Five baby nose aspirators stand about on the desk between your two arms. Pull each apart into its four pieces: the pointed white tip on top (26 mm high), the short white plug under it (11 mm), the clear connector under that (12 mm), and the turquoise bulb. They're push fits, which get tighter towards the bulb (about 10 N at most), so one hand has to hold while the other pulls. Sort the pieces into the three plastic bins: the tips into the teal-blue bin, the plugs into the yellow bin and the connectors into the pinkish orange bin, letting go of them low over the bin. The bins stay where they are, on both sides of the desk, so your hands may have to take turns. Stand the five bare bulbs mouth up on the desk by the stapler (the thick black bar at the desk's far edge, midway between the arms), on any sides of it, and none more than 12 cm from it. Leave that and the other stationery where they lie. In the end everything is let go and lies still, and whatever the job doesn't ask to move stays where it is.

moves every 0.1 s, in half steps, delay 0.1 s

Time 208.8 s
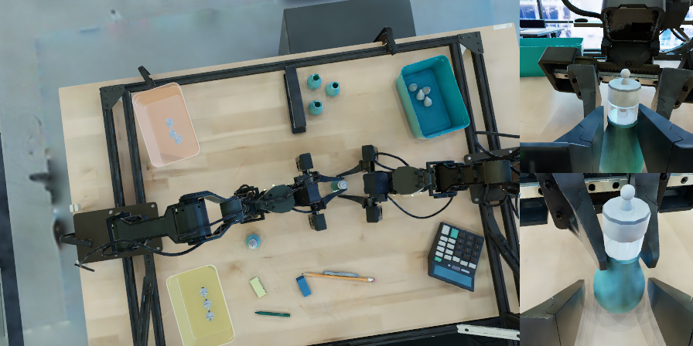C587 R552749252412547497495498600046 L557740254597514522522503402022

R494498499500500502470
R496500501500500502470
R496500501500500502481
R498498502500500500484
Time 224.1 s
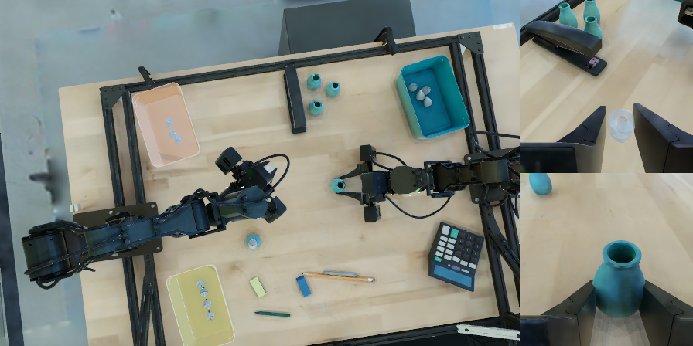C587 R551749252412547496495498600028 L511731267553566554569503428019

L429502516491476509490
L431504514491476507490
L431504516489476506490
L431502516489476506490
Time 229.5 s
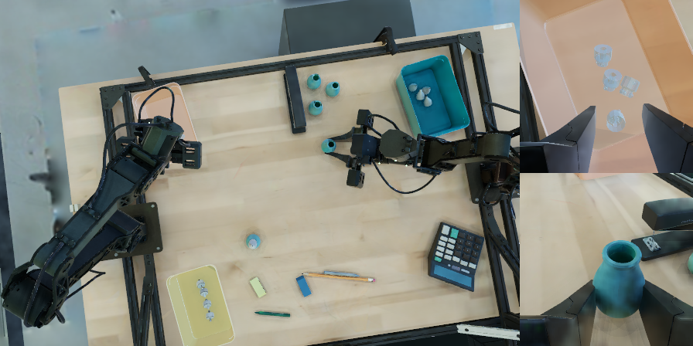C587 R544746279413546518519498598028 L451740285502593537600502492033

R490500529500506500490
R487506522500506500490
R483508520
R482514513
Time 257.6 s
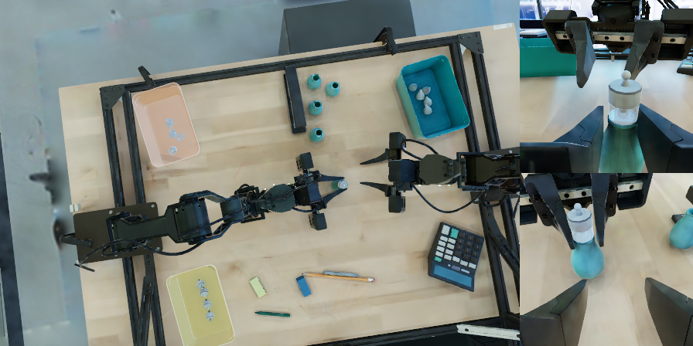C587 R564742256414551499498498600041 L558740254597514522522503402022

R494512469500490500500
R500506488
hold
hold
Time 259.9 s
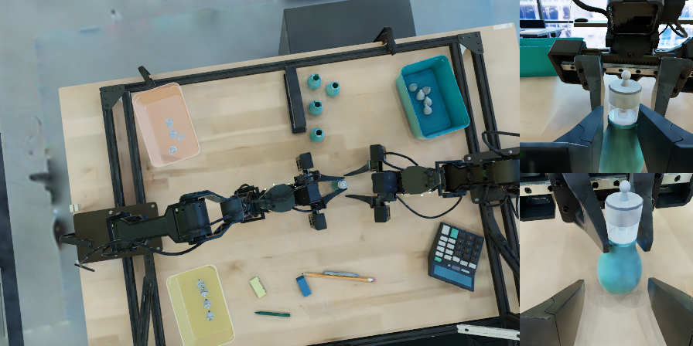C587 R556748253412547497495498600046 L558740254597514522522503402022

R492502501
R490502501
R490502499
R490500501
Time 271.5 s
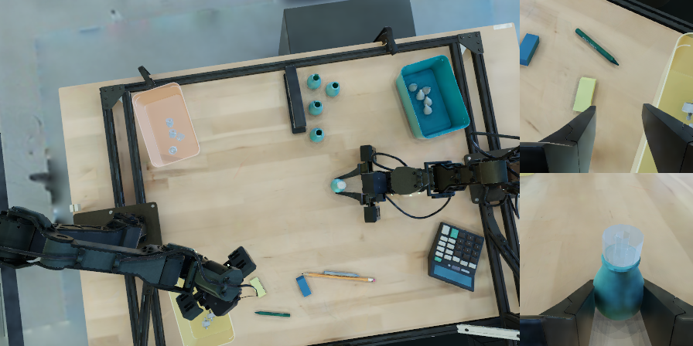C587 R551749253411546497496498600029 L488734193544578455426503433033

L547502551491474491500
L545502551491474491500
L545502549491474491505
L545502549491474491505
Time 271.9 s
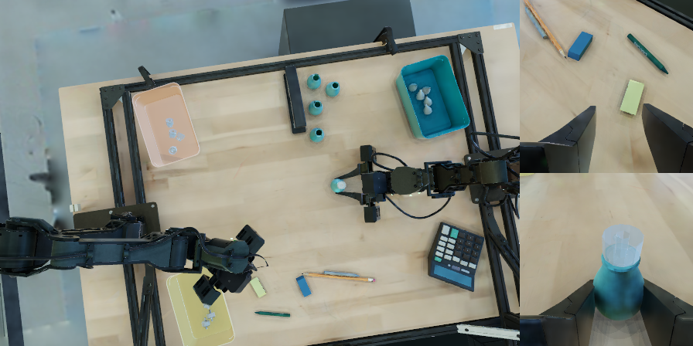C587 R551749253411546497496498600029 L497734201555573460438503422034

L547500551493474491500
L547500551493474491500
L547502551494474489500
L549500554494474487500
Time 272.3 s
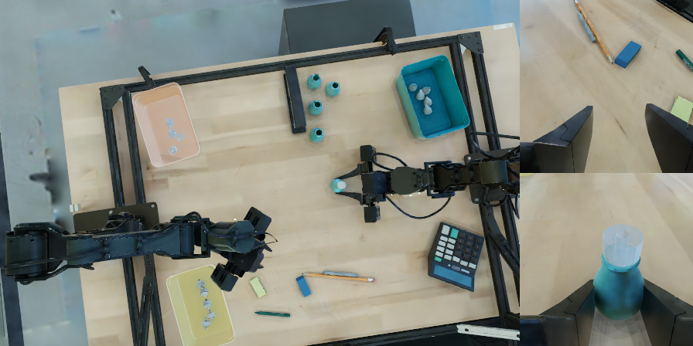C587 R551749253411546497496498600029 L508734211567567467454503412037

L545502553496474489500
L545500551496474489500
L549498554496474489500
L549498552496474487500
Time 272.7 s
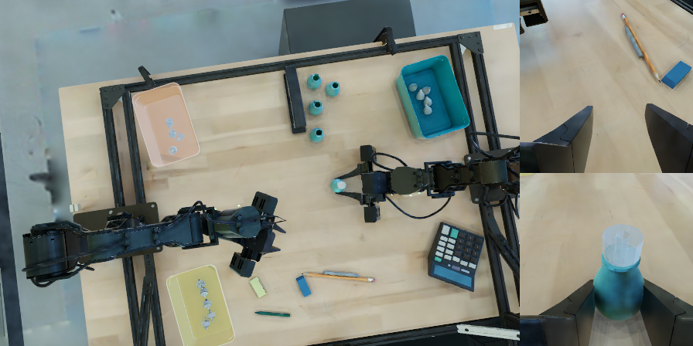C587 R551749253411546497496498600029 L518735222577561479471503404037

L549498554496474487500
L545502551498474488500
L547500553498472488500
L549498554498472488500
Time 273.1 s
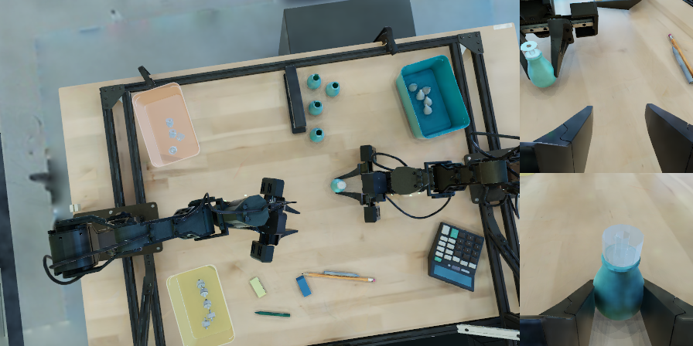C587 R551749253411546497496498600029 L529735232584553492489503401037

L547498553498474488500
L547498553500474488500
L547500553500474488500
L547500553500472488500
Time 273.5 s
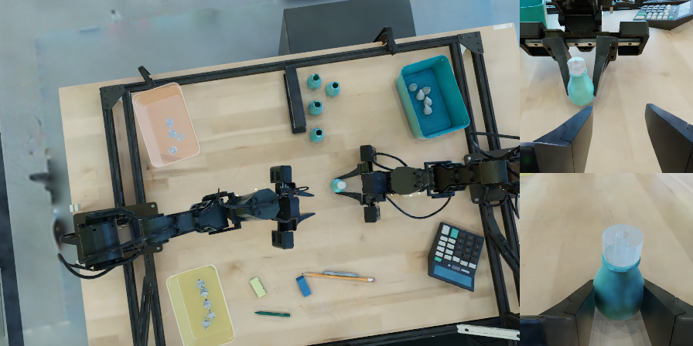C587 R551749253411546497496498600029 L539735243588546508507503400037

L550506548501478490500
L554508542501482492500
L556512529501490496500
L554512520
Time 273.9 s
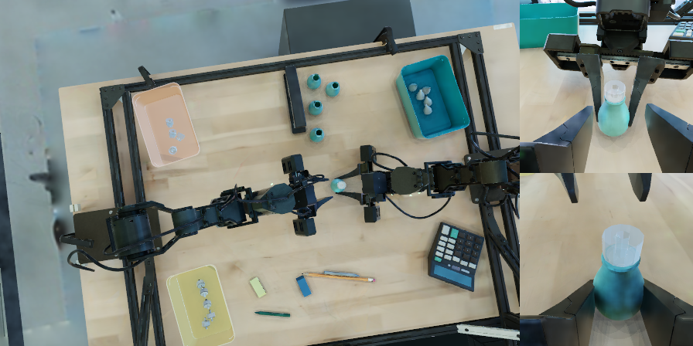C587 R551749253411546497496498600029 L550736252589541520520503402037

L543508512
L533504509
L519500505500498498471
L508500501500498498471
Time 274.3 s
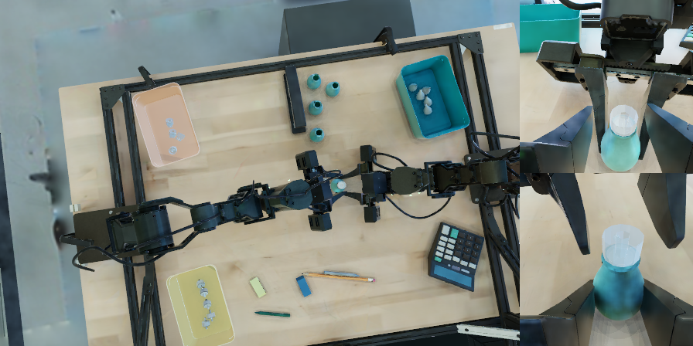C587 R551749253411546497496498600029 L557737254589541520521503402026

L502502500500500500482
L500500500500500500490
L502498500500500500490
L502498500500500500490
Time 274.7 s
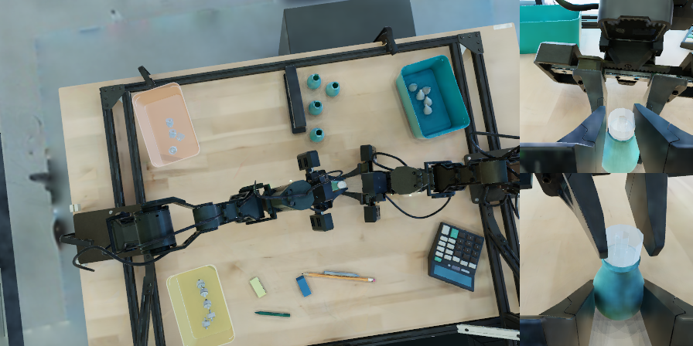C587 R551750253412547497496498600029 L557738254589541521521504402019

L500492502
L498480500
L500472500
L502468500
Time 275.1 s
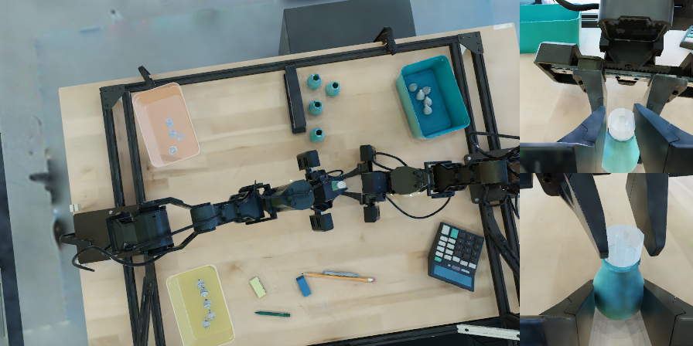C587 R550748253411545497496498600029 L557736254588543520521503402019

L502466500
R504504501 L502460500
R504506501 L502474500
L500496498
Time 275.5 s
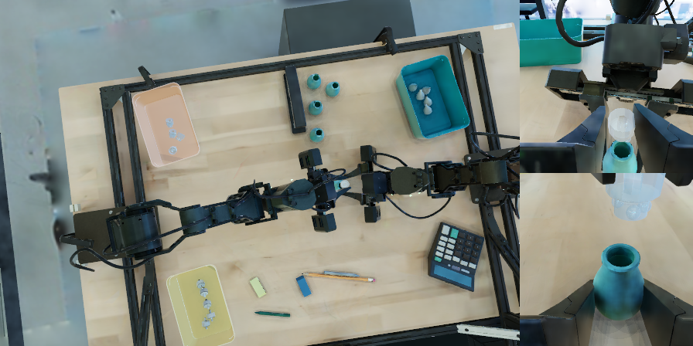C587 R551750253412547497495498600029 L557730254589541521521503402019

R498496502
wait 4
L483500504498496502490
L466502513497490506490
L446504520497486510490
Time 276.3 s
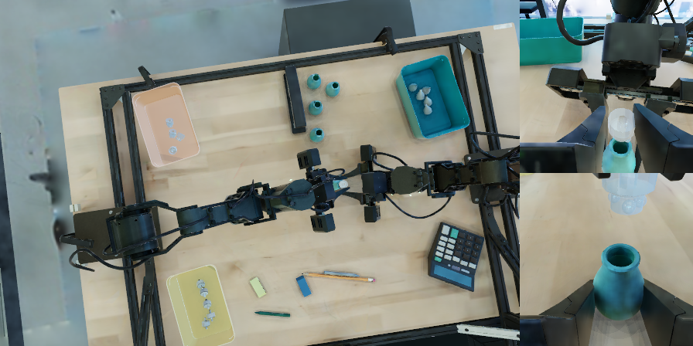C587 R551749253411546497496498600029 L554730255588542522523503403019

L435504527496482512490
L431506528496480512490
L431504528496482512490
L431506528496482512490
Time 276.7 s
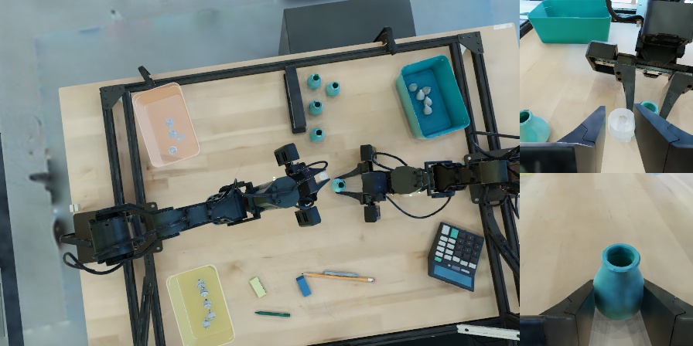C587 R551749253411546497496498600029 L542730261581549532535503406019

L431504526497482510490
L431504526494480511490
L431504526494480511490
L431502528495480509490
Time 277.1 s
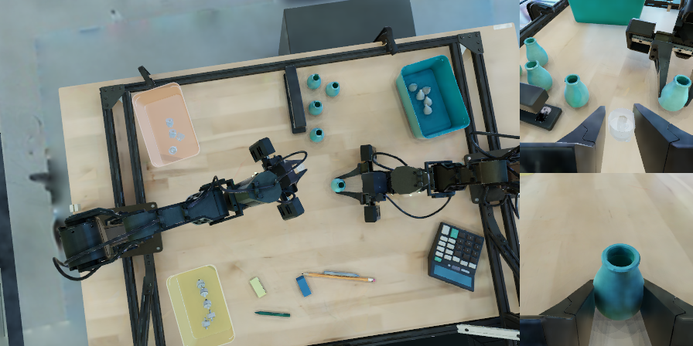C587 R551749253411546497496498600029 L528730267572556541547503412019

L431504526495482509490
L431504526493482509490
L431504526492482511490
L431502526493480509490
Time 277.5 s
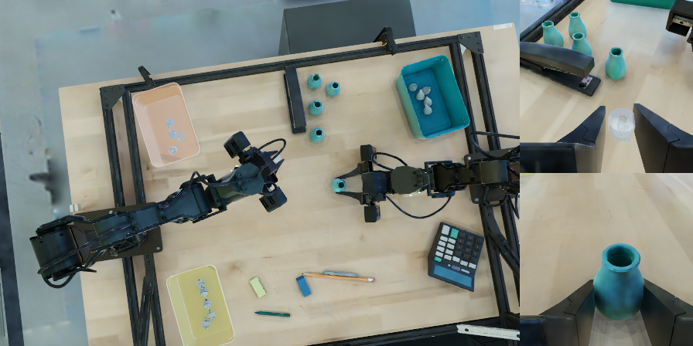C587 R551749253411546497496498600029 L515731273563562547558503418019

L431502526493480509490
L431504526493482509490
L431504526493482509490
L432504524491482509490
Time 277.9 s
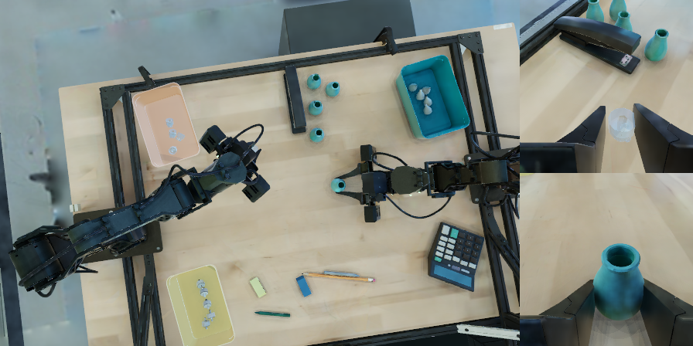C587 R551749253411546497496498600029 L501731279552568552568504427019

L432504524491482509490
L434500525491480507490
L432502524491480507490
L432502524491482507490
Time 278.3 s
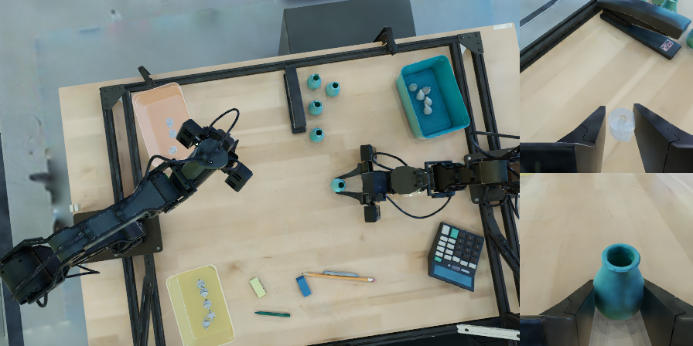C587 R551749253411546497496498600029 L488731285541574554578503437019

L431502526491482509490
L434502525491482507490
L434500525491482507490
L433500527491482505490
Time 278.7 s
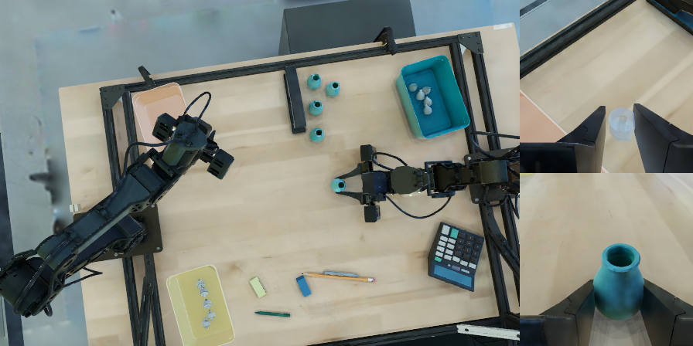C587 R551749253411546497496498600029 L474731290530579553585503448019

L436500525489482504490
L434500525489482506490
L434500525489482504490
L434502525489482504490
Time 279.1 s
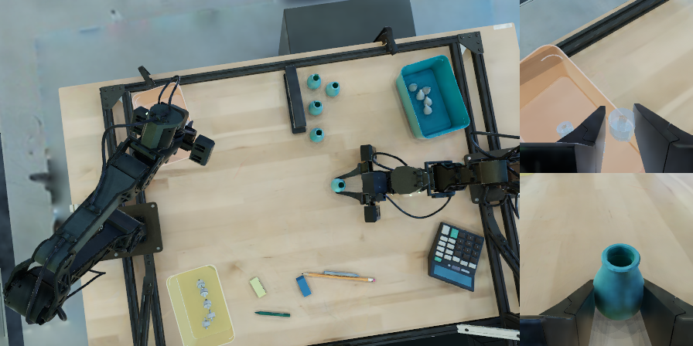C587 R551749253411546497496498600029 L461731296520584551591503459019

L434504525489482504490
L442518526485484506490
L448534527481484507490
L470550526477490507490
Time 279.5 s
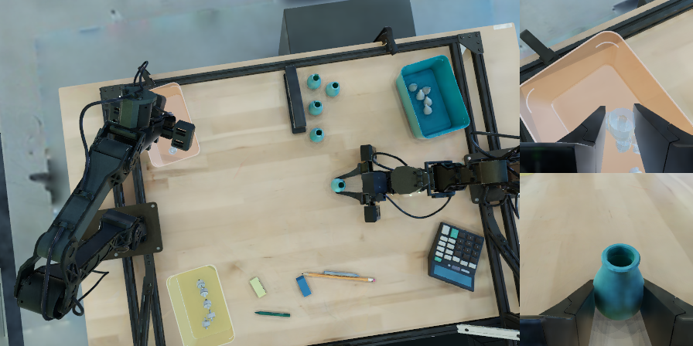C587 R551749253411546497496498600029 L449735302511589544595502470019

L484560524477494507490
L496540512485498504490
L501532508490500502490
L502536510490500502490
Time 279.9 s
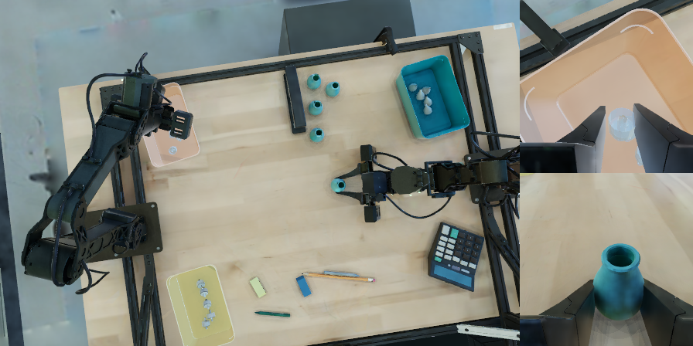C587 R551749253411546497496498600029 L447743305508594533596502472019

L503528507492500501490
L500510502498500502515
L500504500500502500515
L499494496502500500511
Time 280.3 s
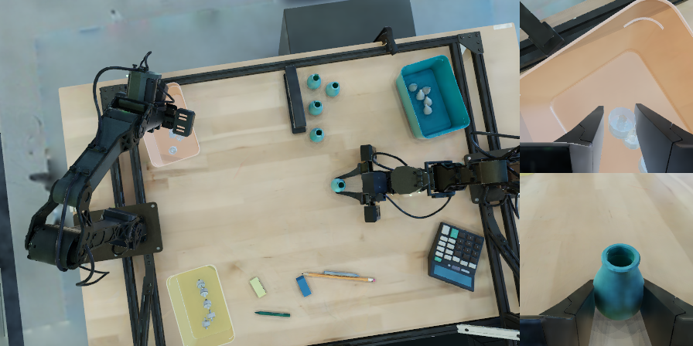C587 R551749253411546497496498600029 L447747306507595530596502472031

L499482494504500499500
L498466490508500497500
L498454486511500496500
L498470490506500499500
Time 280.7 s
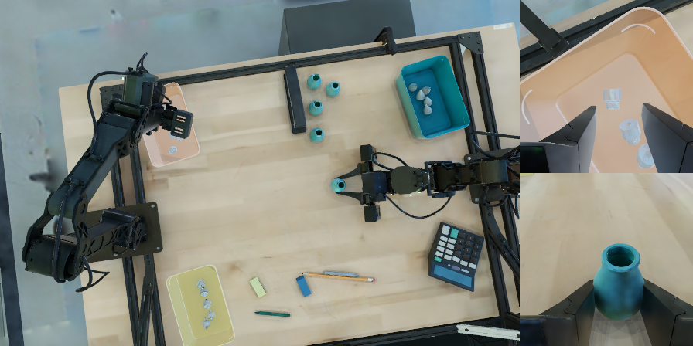C587 R551749253411546497496498600029 L447741304508593536596502472032

L499490496
hold
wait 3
R497498518500504500490
R492494570500520500490
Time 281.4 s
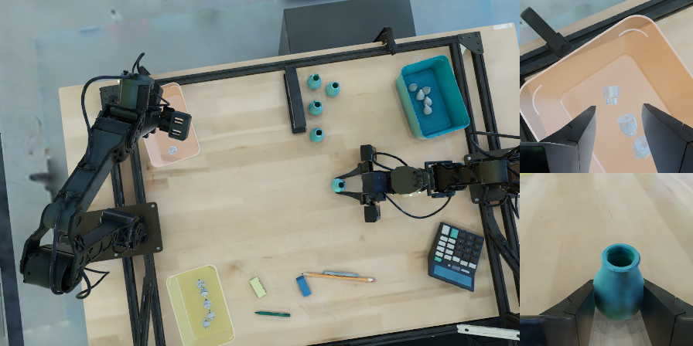C587 R551749254411546498497498600029 L446739304508593536596502472032

R491486630500536500490
R501480672500546500490
R518480683500550500490
R528482656500542500490
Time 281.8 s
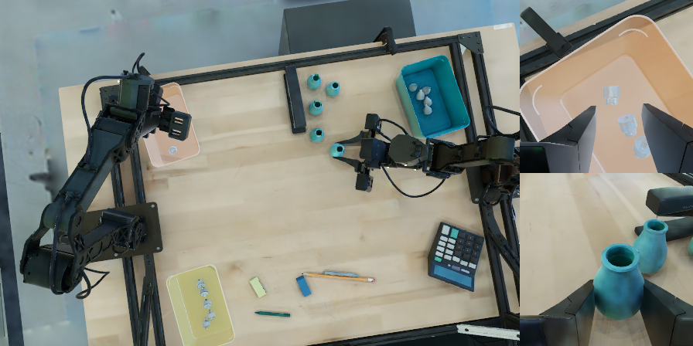C587 R550746284415547524526498597030 L446739304508593536596502472032

R526488601500528500490
R512494544500512500490
R501498508
hold
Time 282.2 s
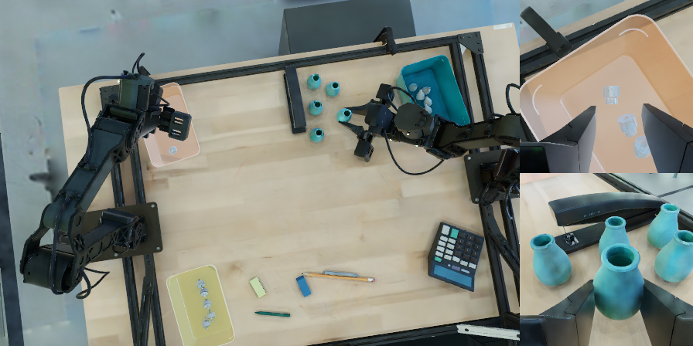C587 R553745297418547534537498593030 L446739304508593536596502472032

hold
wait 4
R495506503
R491512505
R487516506
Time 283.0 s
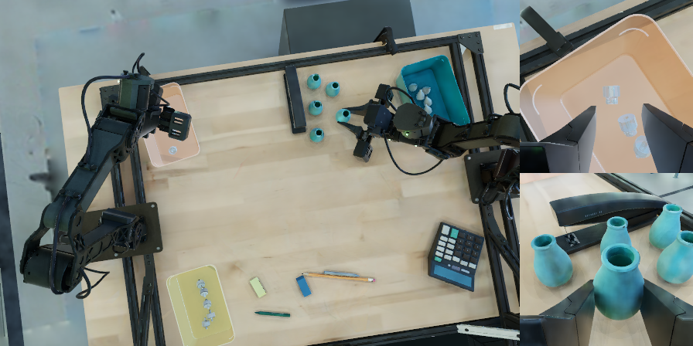C587 R552746297418547534537498593030 L446739304508593536596502472032

R483516508
R483514508
R485516506
R487516506
